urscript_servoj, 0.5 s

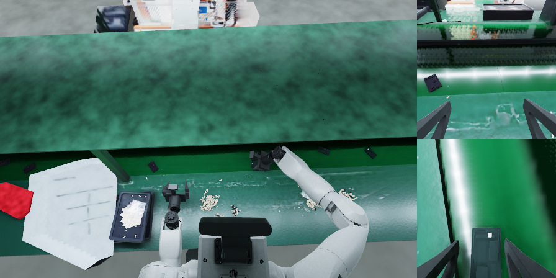R joints -47 -47 72 77 -19 -19 51, 610 -193 11, 7 50 -86, 99 -15 -1, 56. L joints -31 3 4 -127 4 25 1, 448 246 136, 94 -1 -33, 0 -100 1, 89. Camera 54 49 1387, 47 3 -88, 1 -100 -2
servoj([-0.8284, -0.8245, 1.2596, 1.3473, -0.3352, -0.3365, 0.8972]) # right
rq_move(96) # right
servoj([-0.5376, 0.0443, 0.0626, -2.2118, 0.0691, 0.4418, 0.0220]) # left
rq_move(3) # left

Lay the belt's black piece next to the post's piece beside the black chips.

servoj([-0.8209, -0.8131, 1.2629, 1.3237, -0.3274, -0.3210, 0.8846]) # right
rq_move(93) # right
